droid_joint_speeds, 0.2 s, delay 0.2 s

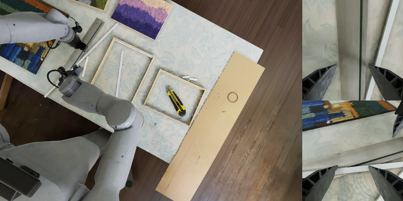R joints -20 -101 -31 -77 96 14 -27, 296 299 23, 27 61 -74, 93 -37 3, 59. L joints -11 -54 66 -74 -141 39 7, 432 316 14, 0 -1 -100, -6 -100 1, 64. Camera 323 -180 960, 5 2 -100, 48 -87 0

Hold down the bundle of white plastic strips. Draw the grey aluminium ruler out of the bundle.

[-0.03, -0.01, -0.01, 0.04, -0.02, -0.01, 0.02, 0.27, 0.01, 0.00, 0.00, 0.01, 0.01, -0.01, -0.01, 0.22]
